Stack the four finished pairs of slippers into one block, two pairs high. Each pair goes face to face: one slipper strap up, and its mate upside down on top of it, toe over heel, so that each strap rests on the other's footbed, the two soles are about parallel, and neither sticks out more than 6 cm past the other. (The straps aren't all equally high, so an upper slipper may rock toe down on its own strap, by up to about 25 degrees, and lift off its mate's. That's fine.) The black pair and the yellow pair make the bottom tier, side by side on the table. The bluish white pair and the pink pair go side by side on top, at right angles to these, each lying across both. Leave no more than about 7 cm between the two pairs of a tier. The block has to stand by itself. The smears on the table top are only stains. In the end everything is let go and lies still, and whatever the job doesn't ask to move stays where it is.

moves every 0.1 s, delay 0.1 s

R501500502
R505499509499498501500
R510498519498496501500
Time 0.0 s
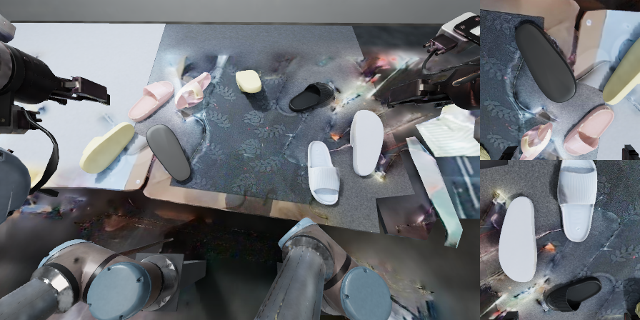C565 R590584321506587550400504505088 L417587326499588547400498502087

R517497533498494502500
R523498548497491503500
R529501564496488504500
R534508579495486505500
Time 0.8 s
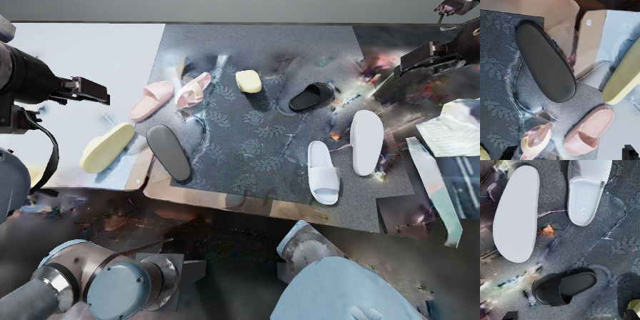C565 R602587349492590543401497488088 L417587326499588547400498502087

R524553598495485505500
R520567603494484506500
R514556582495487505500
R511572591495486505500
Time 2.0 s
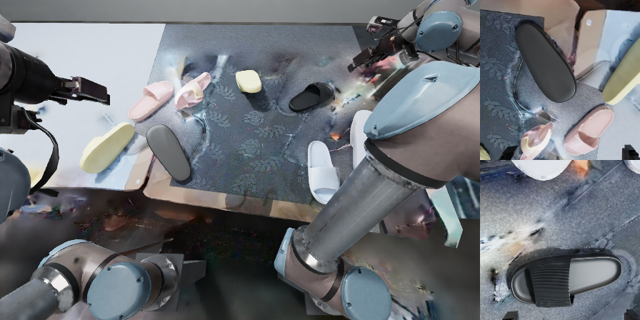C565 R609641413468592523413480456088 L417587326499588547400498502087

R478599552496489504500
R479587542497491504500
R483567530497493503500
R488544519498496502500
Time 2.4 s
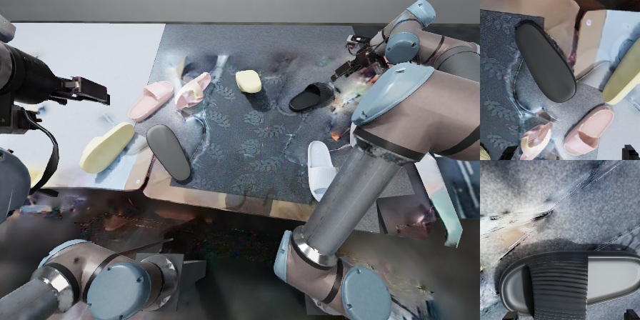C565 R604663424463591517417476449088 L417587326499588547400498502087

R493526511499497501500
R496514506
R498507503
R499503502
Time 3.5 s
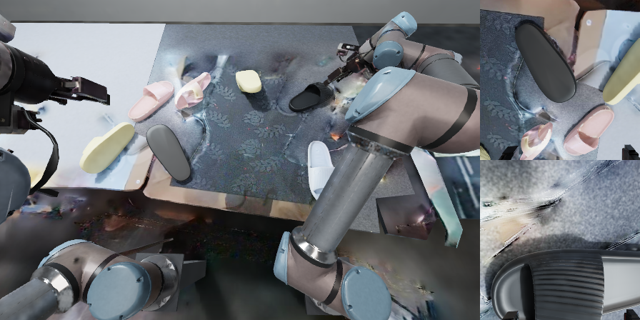C565 R602670427462591515419475447088 L417587326499588547400498502087

R492520503
R492520503500501500500
R491521503
R491522503
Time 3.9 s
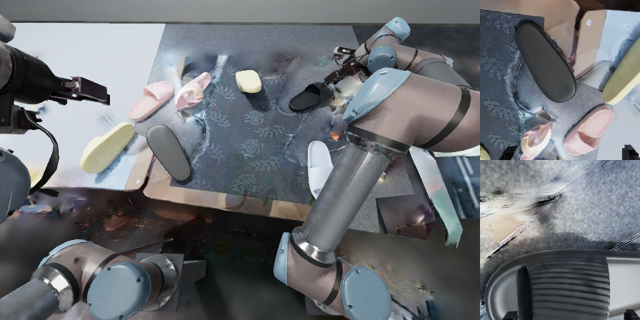C565 R600675428462591516419475447088 L417587326499588547400498502087

R490523504
R492520503
R492520503
R492519503
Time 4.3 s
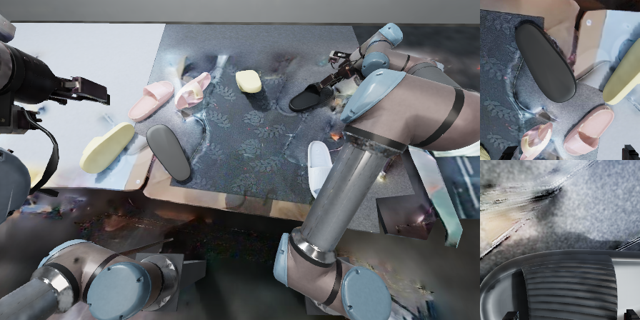C565 R598680429462591516419475448088 L417587326499588547400498502087

R494515502
R495511501
R497508501500501500460
R498505500500501500460
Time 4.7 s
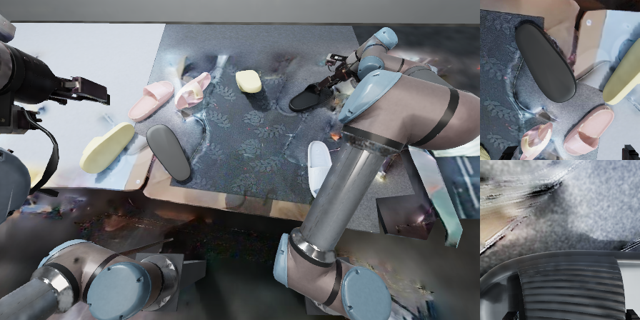C565 R597683430462591516419475448088 L417587326499588547400498502087

R498504500500501500460
R499503500
R499502500500500500460
R499502500500500500460
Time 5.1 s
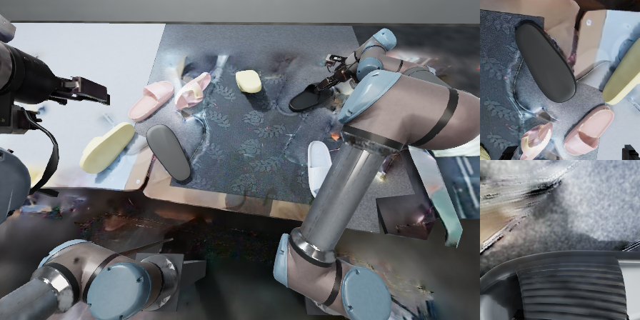C565 R597684430462591516418475448074 L417587326499588547400498502087

R499495500500500500460
R499488500
R499467499
R499446500
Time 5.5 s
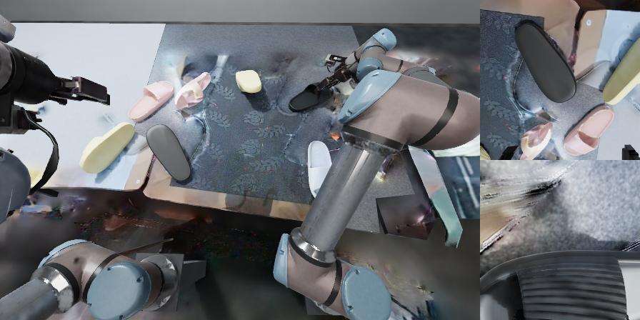C565 R597683430462591516418475448073 L417587326499588547400498502087

R500449501
R500460501
R500475500
R500486500
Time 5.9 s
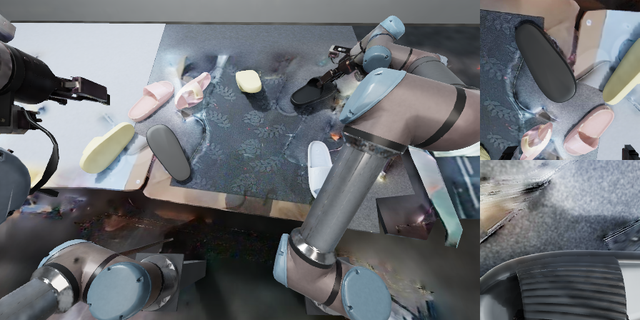C565 R596673430462591516418475448073 L417587326499588547400498502087

R500493500
R500498500
hold
hold
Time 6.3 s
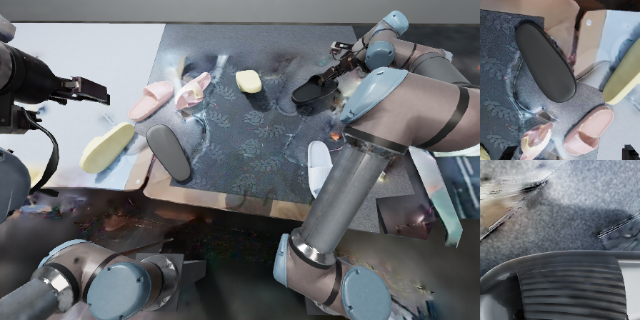C565 R596670430462591516418475448073 L417587326499588547400498502087

R500502501
R500502501
R500502500
R500502500
R500502500
R500502500
R500502500
R500502500
R500502500
R500502500
R500502500
R500502499
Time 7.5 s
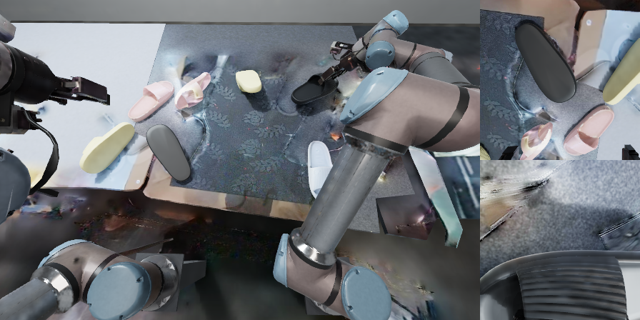C565 R597670430462591517418475448073 L417587326499588547400498502087

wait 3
L499502503499501501500
L496508511496502503500
L491518523492505505500
L484530538488507507500
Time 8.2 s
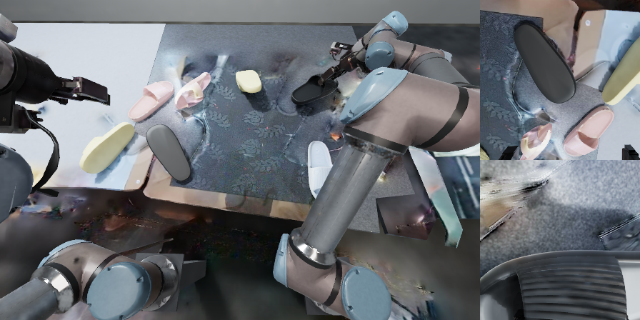C565 R596670430462591516418475448073 L416588327499589546400497503087

L474546552483511509500
L462563563479514509500
L449581569475516508500
L436598571472518506500
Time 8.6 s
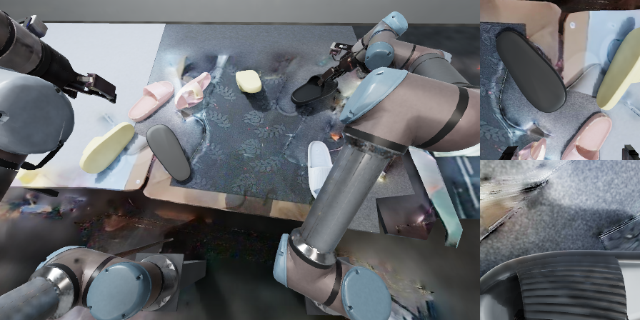C565 R596671430462591516418475448073 L411598338496594535401491511087

L447580554478514503500
L438591549477515500500
L431600541478515497500
L444581530483512497500
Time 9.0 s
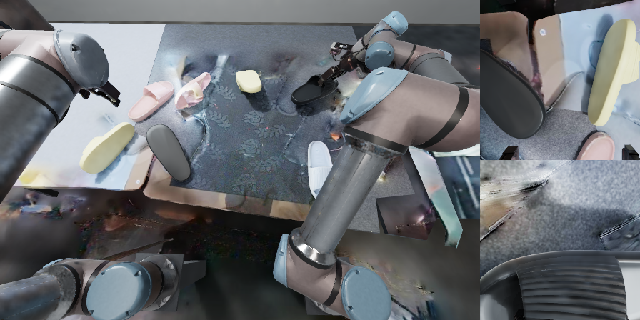C565 R596670430462591516418475448073 L397619353495599515404491526087

L438592525482512495500
L436596519483512493500
L434599513484512492500
L439593507486510491500
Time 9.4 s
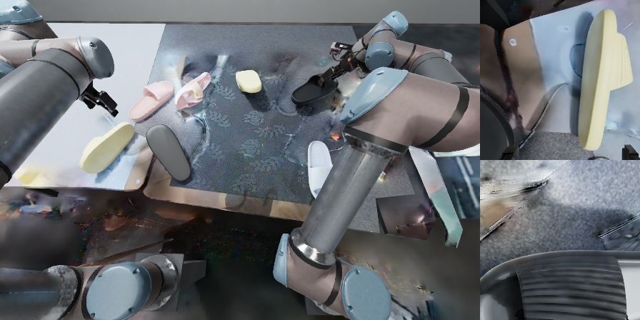C565 R596670430462591516418475448072 L382641360499600500407500537087

L452574503489508492500
L468550501493505495500
L481530500496503497500
L490516500498502498500
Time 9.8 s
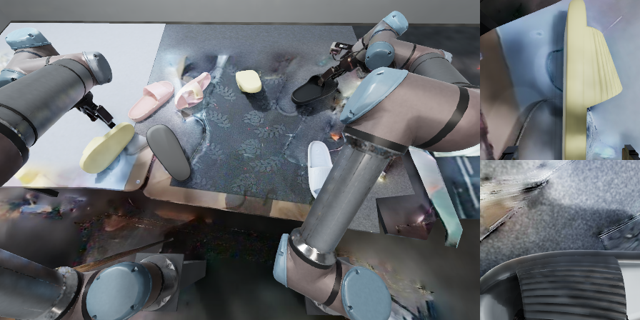C565 R596670430462591516418475448072 L370659361505599490410509543087

L495508500
L498504500
L499502501
hold
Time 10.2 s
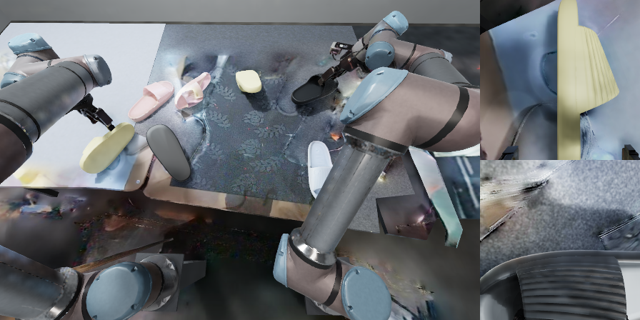C565 R596670430462591516418475448072 L368662361506599488411511544087

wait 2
R489501497500497500490
R462502487500488499490
R424504471499476499490
R383505449499462498490
R398505453499466499490
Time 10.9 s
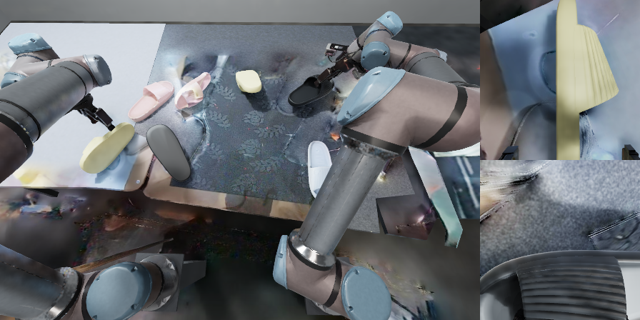C565 R589671427461591513423476441072 L368662361507599488411511544087

R377506434499457499490
R408504447500468499490
R390505428500460500490
R417504443500469500490
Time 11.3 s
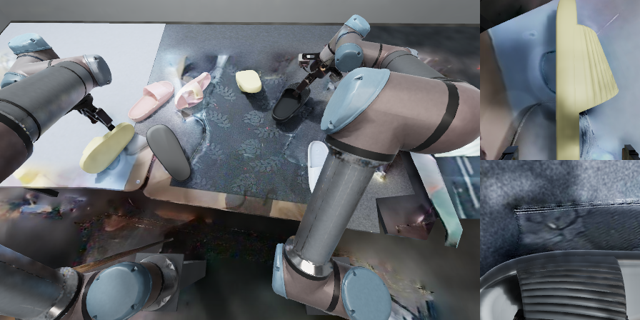C565 R562672414460592500445476420072 L368662361507599488411511544087

R403505424499462501490
R400506411499458501490
R420505426499466501490
R425505424499466502490
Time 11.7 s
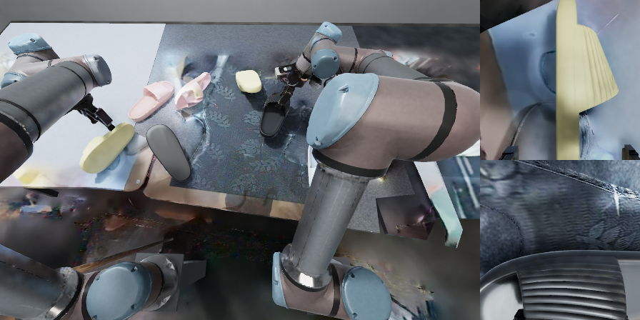C565 R539673397462592488471476407072 L368662361507599488411511544087

R444504439499473502490
R461503455499481501490
R476502471499488501490
R487501484500494500490
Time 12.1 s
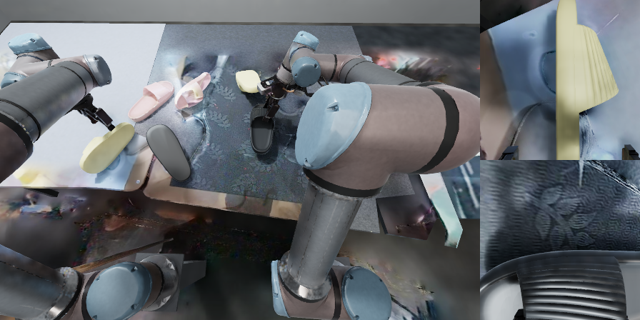C565 R523674381465591478496475403072 L368662361507599488411511544087

R493500491500497500490
R496500495
R498500497
R498500498
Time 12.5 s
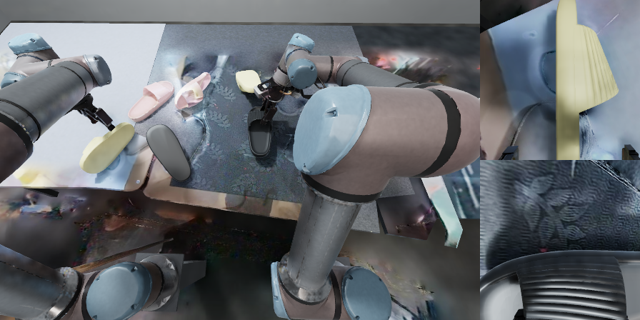C565 R522674380466591477498475403072 L368662361507599488411511544087

R499500499
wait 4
R500504500 L500506499500499500468
R500507500 L501511498500499501468
R499510500 L501517497500499501468
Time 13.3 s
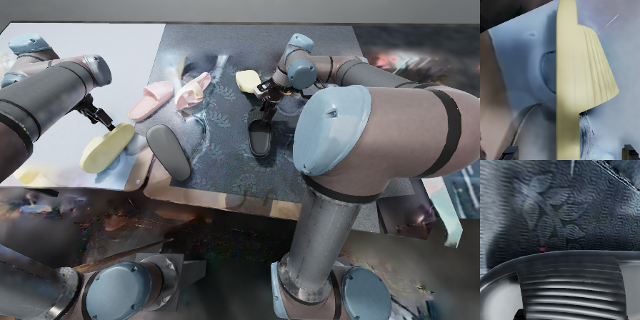C565 R522674379466591477498475403072 L368663361507599489411511544087

R499513500 L502521497
R499512499 L502519497500500501477
R500513499 L502521497499500500493
R500513499 L502521497
